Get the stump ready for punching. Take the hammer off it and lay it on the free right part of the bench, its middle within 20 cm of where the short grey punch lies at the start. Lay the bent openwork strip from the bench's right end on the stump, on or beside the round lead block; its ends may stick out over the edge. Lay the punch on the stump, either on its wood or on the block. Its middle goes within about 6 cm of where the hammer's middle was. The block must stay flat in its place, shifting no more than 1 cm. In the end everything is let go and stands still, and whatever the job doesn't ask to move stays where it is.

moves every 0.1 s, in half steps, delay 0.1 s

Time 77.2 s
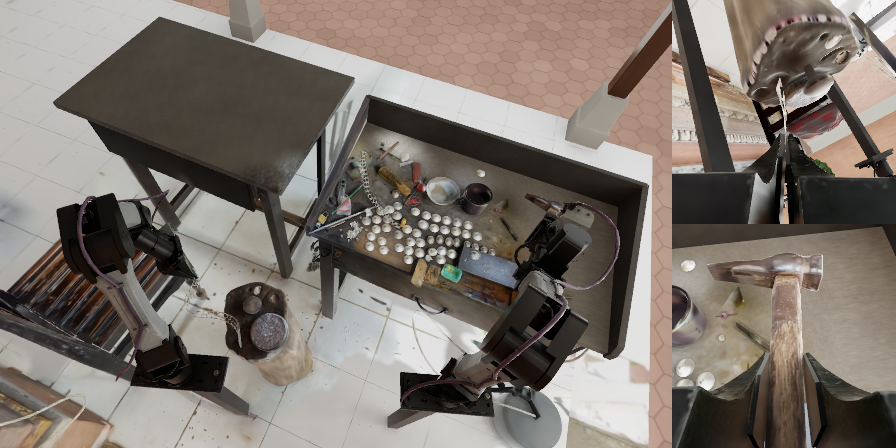C558 R644702377551529581584501446026 L412748362546589498575462553001

R678520510507536486490 L562526530509494496500
R657536508505532487490 L560530529507496497500
R620564506504524490490 L550534527507496497500
R593586505501516493490 L544538523507496497500
R572600500500512496490 L536546513502496495500
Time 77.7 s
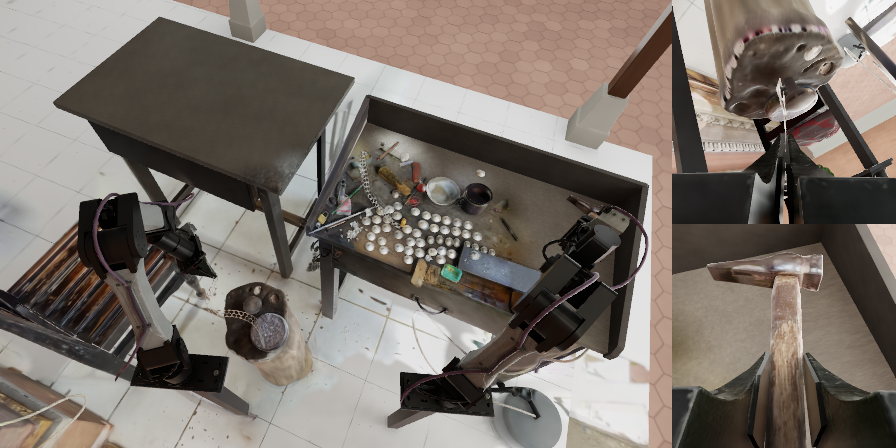C558 R670712379565524572575500433026 L424753365545589501576461551001

R562604498499512498490 L532552510500496496500
R552582500502510495490 L530558505500496494500
R548560502503508492490 L529558501500498494500
R542542502504508490490 L524558501498498494500
R542538502504508490490 L522558502498498494500
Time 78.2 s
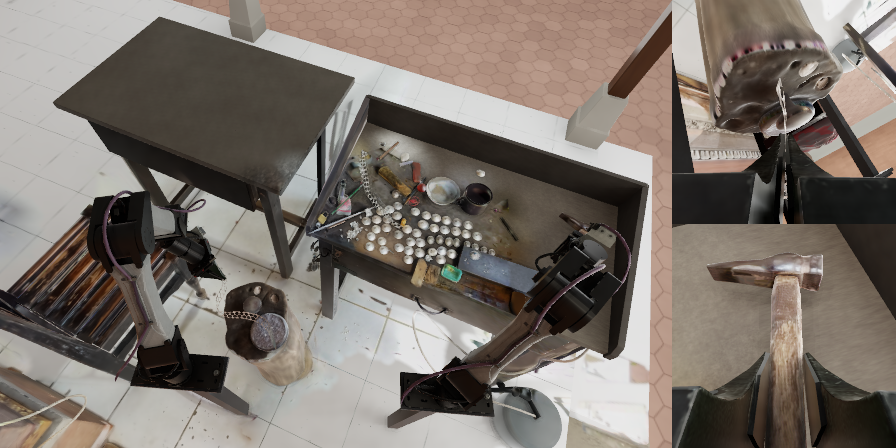C558 R674729378565528571573500432026 L428760366545589501576461552001

R537546500503508492490 L521554498498498494500
R533558497500508496490 L517548495498500494500
R530552494499508498490 L515536494498500494500
R529538492497508499490 L513528495498500494500
R530524494498508496490 L513520495498500494500
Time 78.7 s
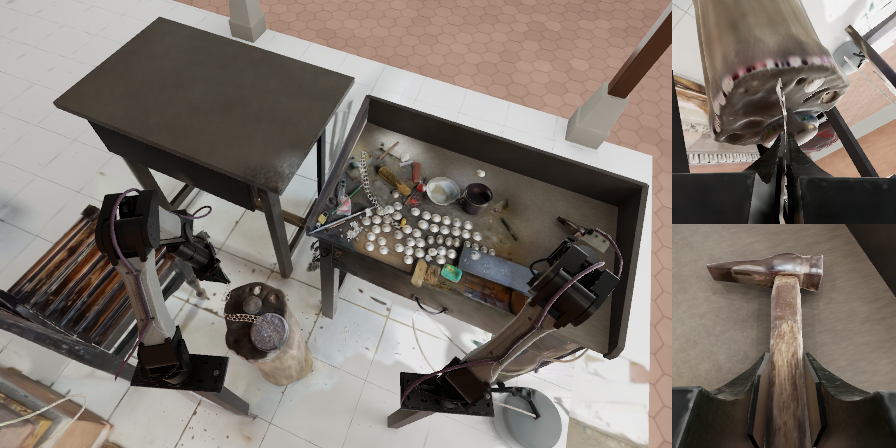C558 R674734379566526571573500432026 L429766366545589501576461552001

R532518493500508496490 L513520495498500494500
R532518493498508496490 L514518492495500493500
R530520494499508498490 L513518490495500493500
R525522492497508499490 L512514493496500495500
R514522492497506499490 L506508500
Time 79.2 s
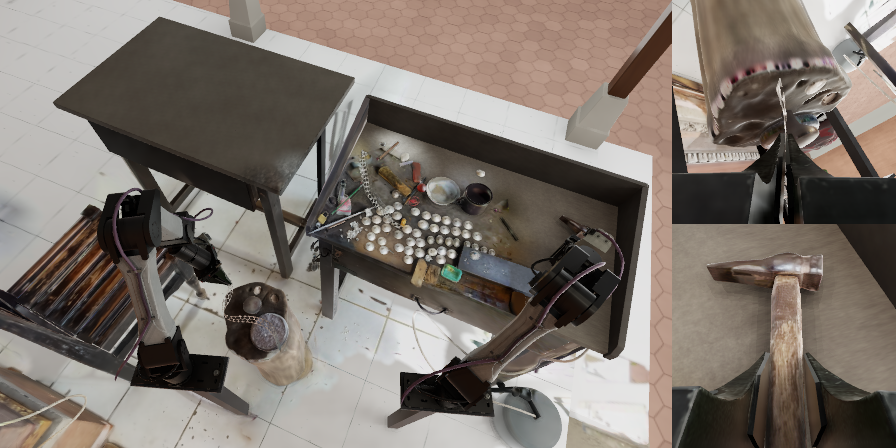C558 R677734379567524570572500431026 L430768365547588499575460553001

R506518493 L503502503
R503508497
R501504497
R501504497
R499504498
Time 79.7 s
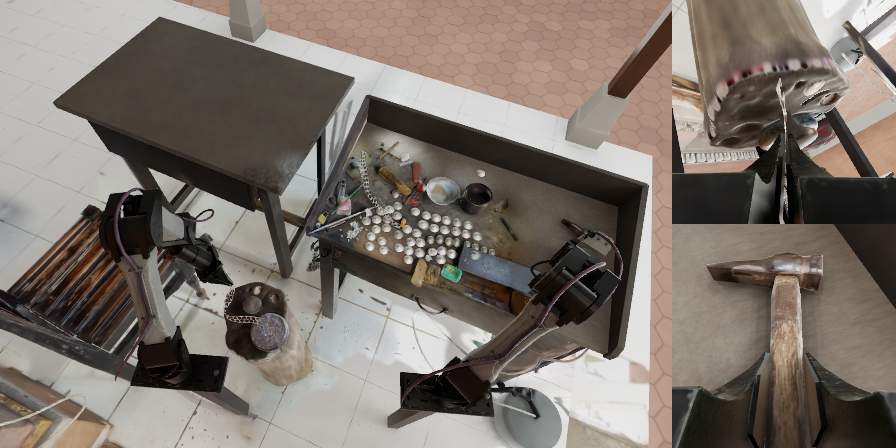C558 R678736378568524569571499430026 L431768365548588500575460553001

R497504499
R497504499
hold
hold
hold
R498504501
hold
R497504499
R497504499
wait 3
R498502501499500503518
R498504501499500503518
R497504499499500503516
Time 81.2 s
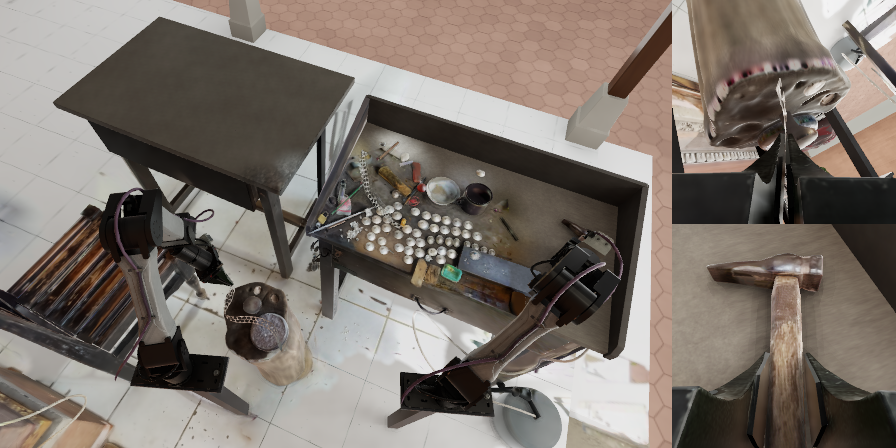C558 R679734379569521569571499429042 L431768365548588500575460553001

R491520495495500509500
R490530491491500510500
R490530491491500510500
R488530492491500510500
R490528491493500509500 L496508510508496503500
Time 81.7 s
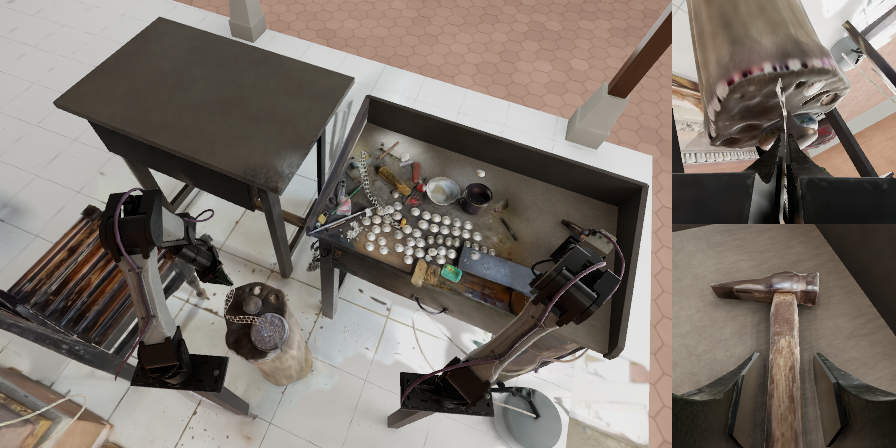C558 R679733379569521569571499429043 L431768365548588500575460553001

R491522493495500509500 L492514518516492508500
R488508492491500510500 L492518516519492509500
R485494491490500513500 L492518506517492510500
R487464490490500513500 L492514506518492512500
R488438492493498509500 L490512508520492511500
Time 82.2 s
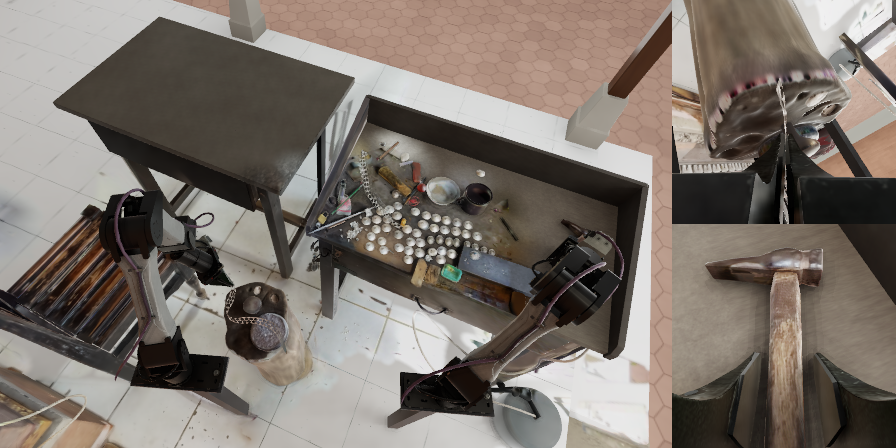C558 R677736378567530568571500430043 L430771365545589506573459554001

R495416478496510510500 L490508508520492511500
R499408461496522512500 L492506512522492510500
R488430446492538523500 L492504512520494511500
R472454438490548532500 L493502509517496510500
R452484427486556540500 L495504513516498508500
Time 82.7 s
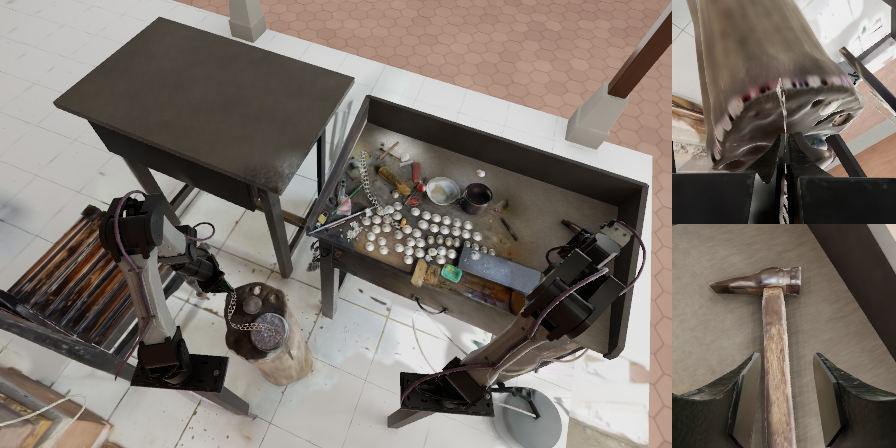C558 R677722371573538557561501421043 L430775362542590512573459555001

R434502419484560546500 L494508516514498507500
R430506416484562546500 L494514511511500506500
R433506413486564545500 L496520502504500505500
R441508421487564542500 L498518494
R448502433489562537500 L498514494
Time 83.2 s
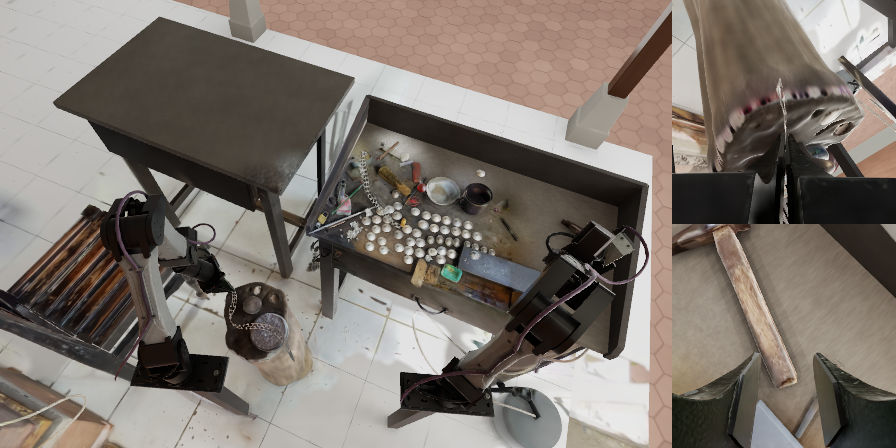C558 R664724357573563526530504405043 L430777363541590514573458554001

R455504443490558534500 L497506503504500505500
R455508445490556532500 L495504504504500505500
R466514454491552530500 L497504503504500505500
R471526462490548528500 L497504503504500505500
R480536474488538524500 L496504502
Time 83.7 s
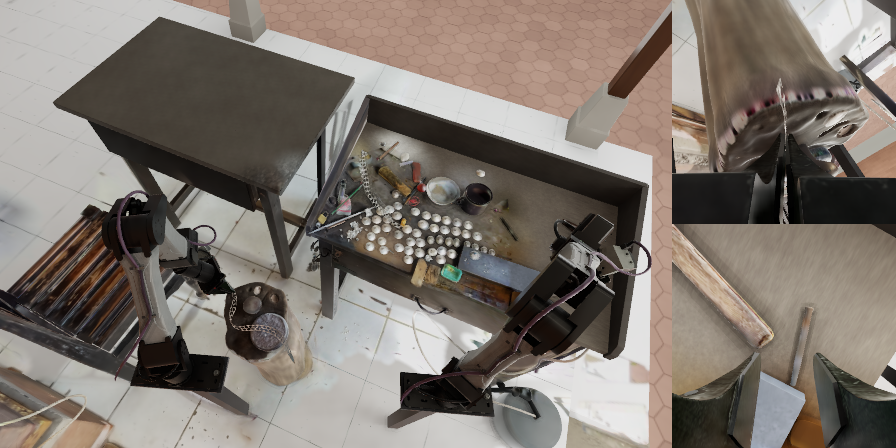C558 R658725349564577502500503400043 L430778364540590515573458554001

R486540478489530520500 L497502497
R490528482490520513500 L498502494
R495514487494514507500 L498502494
R498506490495510504500 L498502494
R499504492496508502500 L498502494
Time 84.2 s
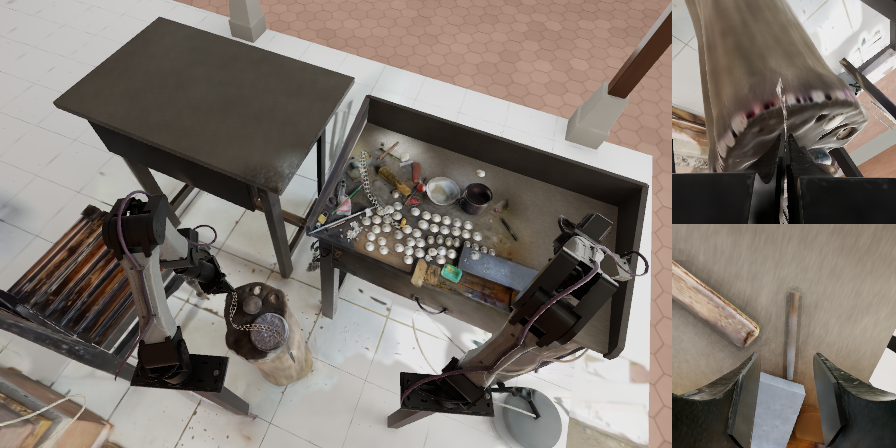C558 R656730347558582494490499400043 L430778364540590516573458554001

R500504494496506502500 L498502494
R500504494496506502500 L498502494
R501504493496504502500 L498502494
R500504496 L498502494
R498502496 L498502494
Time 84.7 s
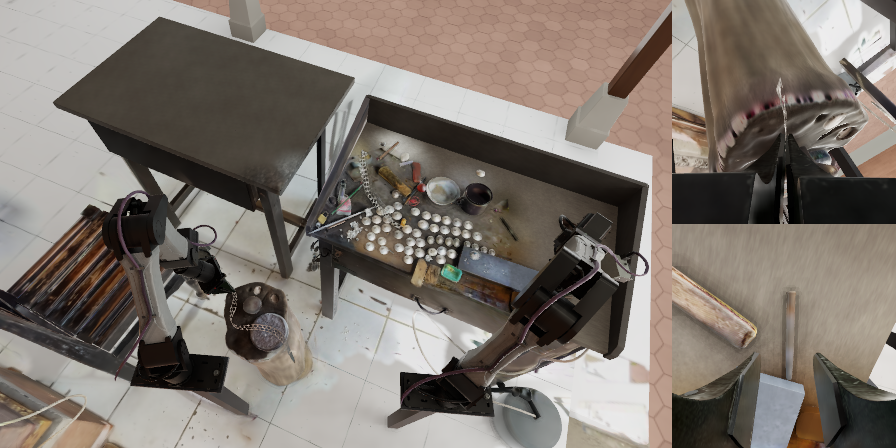C558 R656730346557582491488498401043 L430778364540590516573458554001

L498502494
L498502494
L498502494
L498502494
R505512502501500497482 L498496494500500500534
R508524503503502497482 L498490494500500500534
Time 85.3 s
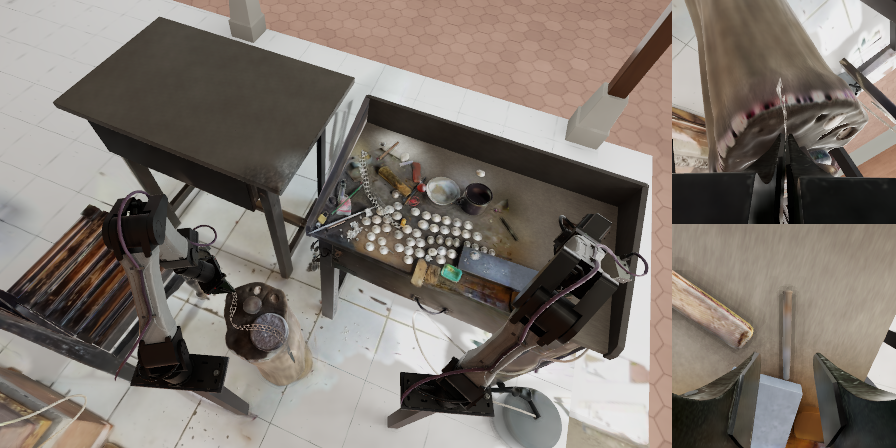C558 R656730346557582491487498401040 L430778364540590516573458554006

R508536503503502497489 L498490496500500500524
R505542502 L498490501
R500546500 L491470489497502499500
R497546497 L485450474493504499500
R491546493502500499500 L479430470493506499500
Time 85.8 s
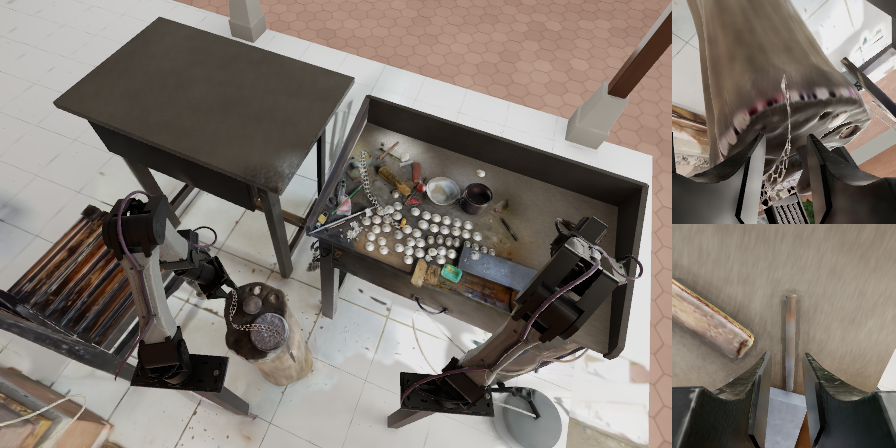C558 R656736346557582490487498401025 L430777361540591514573459554034

R486544488500500500500 L472416475495506498500
R490534491 L466414471492508497500
R494524496 L464416461488510496500
R497516497502500499492 L456416468489510494513
R497514497502500499492 L449412487493508494513
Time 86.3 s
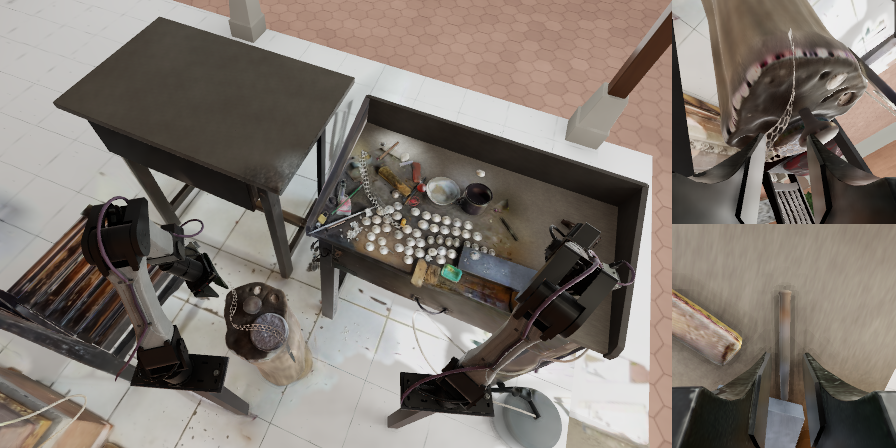C558 R655740345556582490487497401022 L424764357540591510574461555039

R496514495500500500495 L445414503498508494507
R496514495500500500481 L443414515501506497509
R496512495500500500482 L449420513503506497509
R493512494499500503493 L453426513503504497506
R491512493499500503493 L461432510
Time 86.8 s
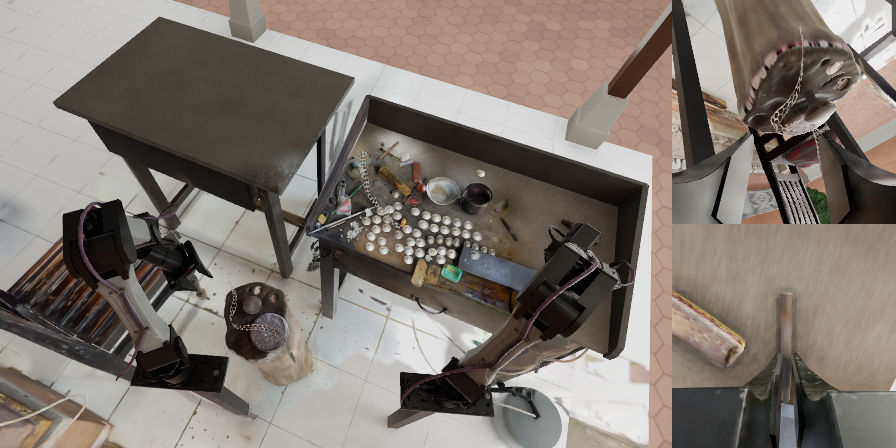C558 R656740346558581491486498401008 L412754361540591511574460555054

R491512493499500503493 L474444504503504497500
R491512493 L479448507504504498506
R491512493 L479452507506502500506
R491512495 L476452514507500501500
R489512494 L475454517509500501500
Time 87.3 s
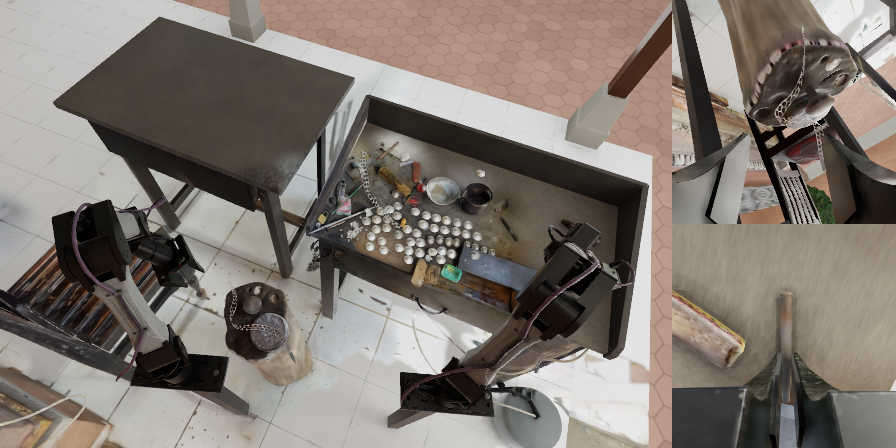C558 R656740346558581491486498401008 L408750363541591511574460555060

R489512494 L476454516509500501500
R491512495 L478456516509502501500
R491512493 L479456513507502501500
R491512493 L480456515509502501500
R491512493 L483458511507500501500
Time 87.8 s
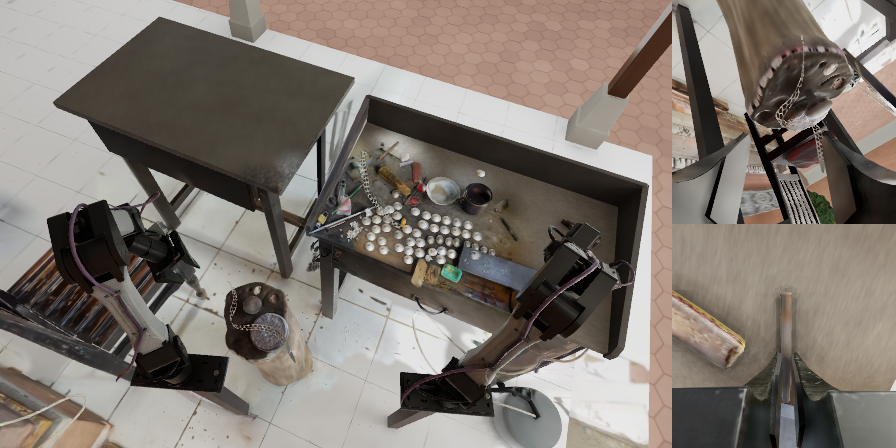C558 R656740346558581491486498401008 L406748365540591513574460555060

R491512493 L486462508507500501500
R490512496 L490462506506502500500
R490512496 L490464506506502500500
R489512494 L490464506506502500500
R491512493 L490464506506502500500
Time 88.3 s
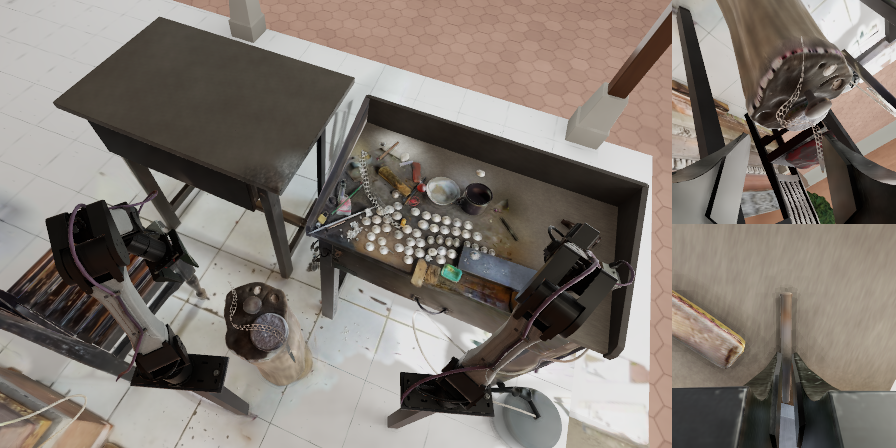C558 R656740346558581491486498401008 L405747365540591513573460555060

R491512493 L492468508506502500500
R491512493 L499480503
R491512493 L504492498
R490512496 L506500498
R490512496
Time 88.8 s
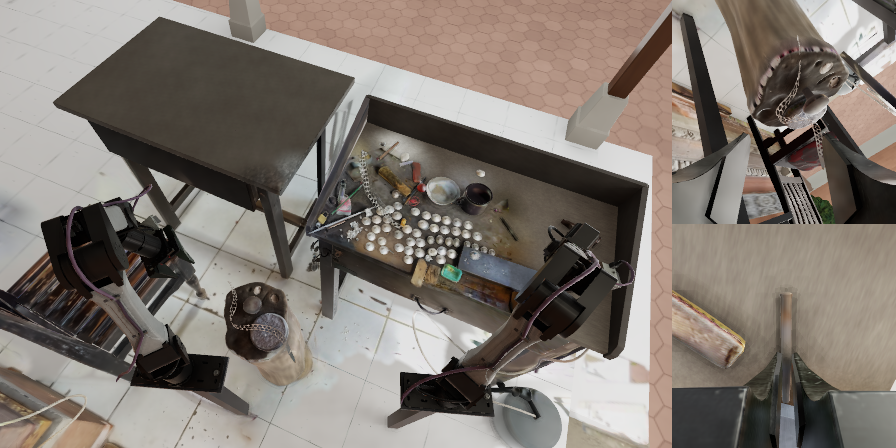C558 R656740346558581491486498401008 L404743366539591515574459553060

R489512494
R491512493
R491512493
R491512493
R473490477490500513493
R457468459481500523493
R474414480487494516493
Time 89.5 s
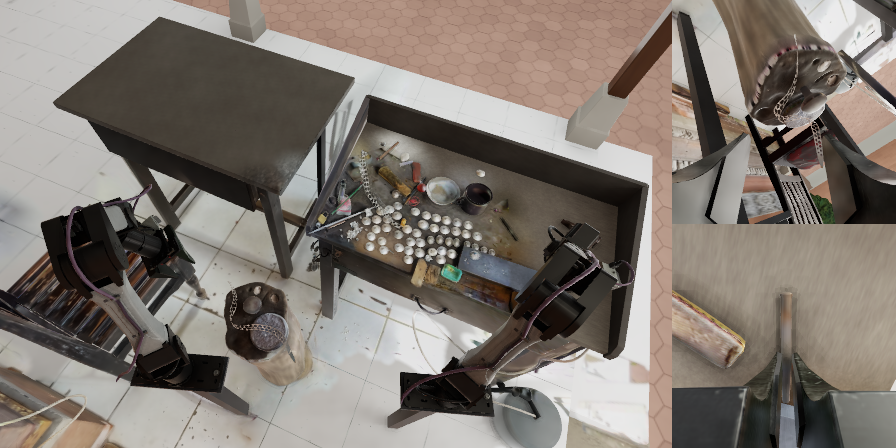C558 R656740345557581490486497401008 L404743366540590516574458553060

R495362504497486508493
R478340531511468495493
R445338545518450490493
R378388529509434496493
R326444520500422504493
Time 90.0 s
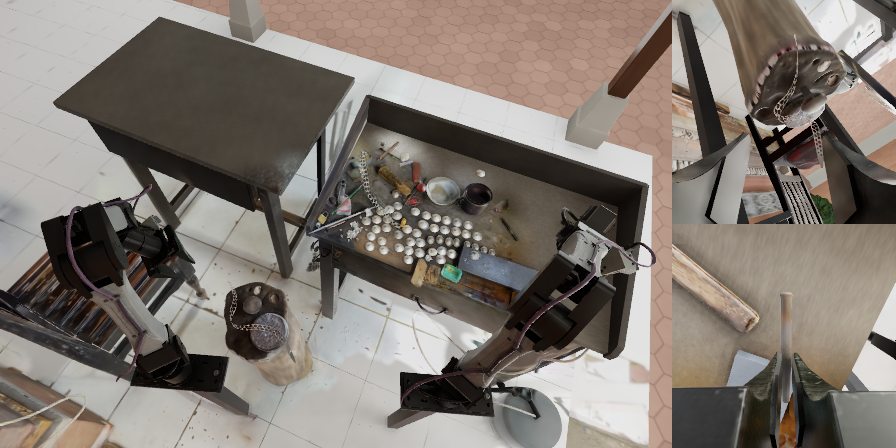C558 R650717349561579500501499400008 L404743366540590516574458553060

R302488509493416509493
R309492510495416509493
R319482517502416506493
R323476522506416504493
R323478522506416504493
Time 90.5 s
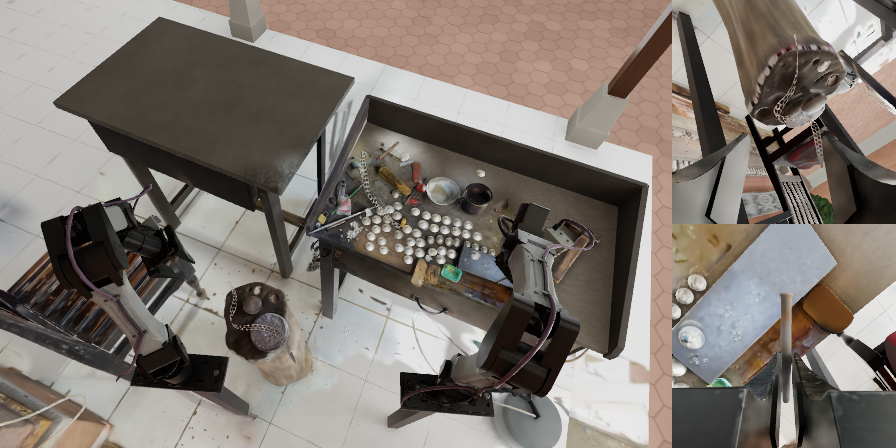C558 R612717352551582526551495414008 L404743366540590516574458553060

R322482520504416505493
R320484521504416505493
R318484520504414505493
R315484519506412504493
R312484522507410506493
